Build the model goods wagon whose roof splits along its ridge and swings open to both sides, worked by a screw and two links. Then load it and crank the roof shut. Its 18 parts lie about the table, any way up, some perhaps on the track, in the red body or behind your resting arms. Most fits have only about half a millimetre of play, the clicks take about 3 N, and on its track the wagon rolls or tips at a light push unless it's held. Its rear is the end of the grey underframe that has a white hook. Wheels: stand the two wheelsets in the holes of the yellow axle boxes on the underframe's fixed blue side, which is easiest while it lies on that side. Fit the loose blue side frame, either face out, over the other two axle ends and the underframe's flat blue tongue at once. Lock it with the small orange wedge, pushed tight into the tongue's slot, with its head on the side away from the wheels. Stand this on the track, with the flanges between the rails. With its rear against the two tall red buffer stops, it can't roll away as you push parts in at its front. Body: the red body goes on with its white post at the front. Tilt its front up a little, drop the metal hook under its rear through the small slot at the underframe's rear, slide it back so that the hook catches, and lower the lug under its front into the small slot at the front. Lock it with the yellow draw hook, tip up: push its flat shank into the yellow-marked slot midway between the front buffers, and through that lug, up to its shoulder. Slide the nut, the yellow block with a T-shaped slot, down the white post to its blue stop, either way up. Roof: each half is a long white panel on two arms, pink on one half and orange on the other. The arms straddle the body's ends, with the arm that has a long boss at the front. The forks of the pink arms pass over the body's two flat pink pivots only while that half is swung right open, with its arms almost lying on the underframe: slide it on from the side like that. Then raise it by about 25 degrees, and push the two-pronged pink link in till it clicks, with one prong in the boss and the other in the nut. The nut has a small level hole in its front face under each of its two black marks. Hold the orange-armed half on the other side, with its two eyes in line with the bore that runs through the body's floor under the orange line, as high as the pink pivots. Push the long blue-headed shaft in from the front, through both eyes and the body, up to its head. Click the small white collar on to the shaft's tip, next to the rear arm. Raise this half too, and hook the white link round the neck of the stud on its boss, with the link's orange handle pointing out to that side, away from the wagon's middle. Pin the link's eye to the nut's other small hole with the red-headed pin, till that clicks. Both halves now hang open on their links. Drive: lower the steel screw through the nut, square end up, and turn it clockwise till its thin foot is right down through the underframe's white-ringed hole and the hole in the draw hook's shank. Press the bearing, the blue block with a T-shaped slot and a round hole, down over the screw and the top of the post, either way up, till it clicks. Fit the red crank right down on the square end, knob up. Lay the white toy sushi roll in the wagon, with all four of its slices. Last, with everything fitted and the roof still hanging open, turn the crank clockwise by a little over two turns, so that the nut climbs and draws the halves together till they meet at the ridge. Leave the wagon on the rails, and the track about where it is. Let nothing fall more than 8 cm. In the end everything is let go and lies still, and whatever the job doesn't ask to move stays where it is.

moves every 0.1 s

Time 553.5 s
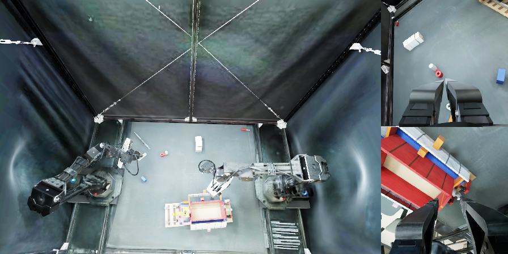C564 R539760298494596474573522565029 L441775344576565502531460586000

R489495507495509496500 L488515520490503505500
R487495507494512495500 L487518523488507506500
R488496508494511495500 L486517523488505505500
R486495510493513494500 L486519522487507503500
R484494510492515493500 L486522522485511503500
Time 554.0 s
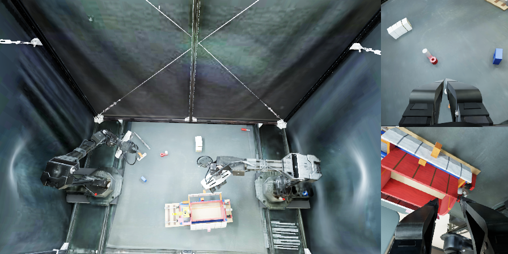C564 R536761301499594466584519550029 L436782353569571486543476587000

R483495511491518492500 L484525522483514501500
R482495512491518491500 L484526519483515500500
R482497512491518491505 L485526515484516498500
R482499512491518491505 L486526513485516497500
R483507512491518492500 L487526510485517496532
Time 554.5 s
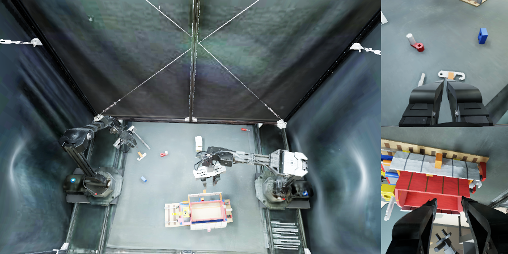C564 R531762306502589454597509522033 L429794363560565454563497577000

R483515511491518492500 L487526509486517496532
R487521509494512495500 L492516504490511497523
R491520505497506498500 L497506501495504498505
R494516502
R498514501 L501498499
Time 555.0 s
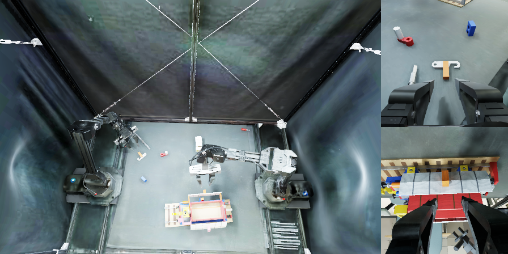C564 R527772309502585447600501505033 L426802365553557438574504567031

R499512501 L501498499
R499509501499501501500 L501498498
R499507501 L501498499
R499506502 L501498499
R500507502 L501498499
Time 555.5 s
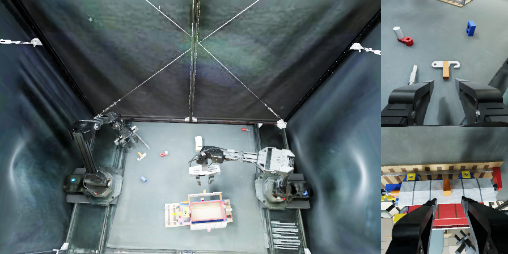C564 R527777309501584446600501504033 L426801365553557438574504567031

R500507502499501500500 L501498499
R499504501 L501498499
L502498498
L501499498
R499498502 L501500498
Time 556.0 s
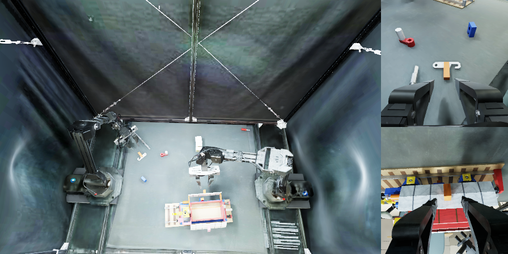C564 R527779309502584446600500503033 L427801365554557438574503568031

R500498501 L500500498
L500500498
R500498501
R500498502
R500498501
R500498501 L500500498
R499498501
R499498501
R500498501
hold
R501503496501499502500 L503506494
R502507490502499502500 L507513488499501500500
R502511487502498501495 L508515489
R502511487501498501495 L508513491
R502510489 L507510492
